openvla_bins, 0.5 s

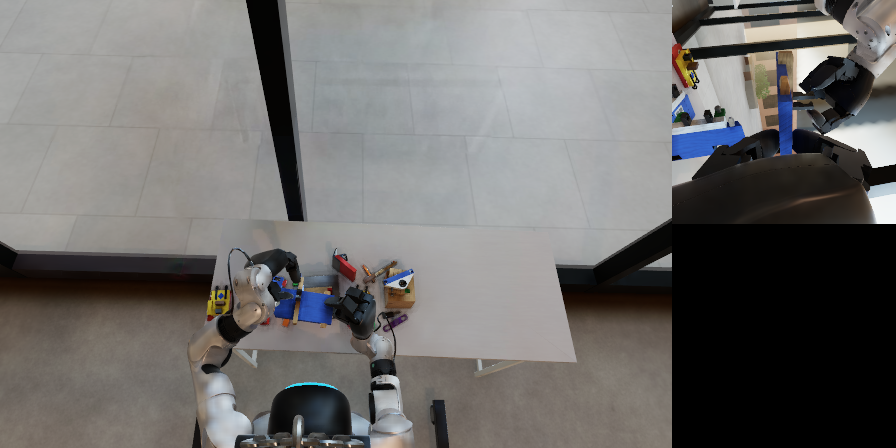R -20 180 932, -92 -39 4, 17 -48 -86, 9, tips -19 82 125, -19 96 121, -51 43 53. L -96 140 891, 51 66 55, 24 -73 64, 31, tips 20 61 127, 16 94 125, 47 33 51. Camera 1110, 2 -45 -89

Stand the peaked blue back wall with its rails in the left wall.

128 128 128 128 128 128 0 128 128 128 128 128 128 128 128 128 128 127 127 128 128 128 95 128 128 128 128 128 128 128 128 128
